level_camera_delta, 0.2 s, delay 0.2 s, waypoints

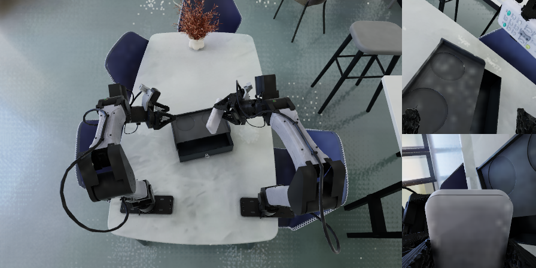R 60 642 470, -82 49 29, 46 87 -19, 50. L -125 658 470, 88 37 30, 44 -39 -81, 74. Camera 871, -1 87 50, 100 1 0

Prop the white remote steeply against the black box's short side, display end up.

R455510535442499528489 L518484518566516514499
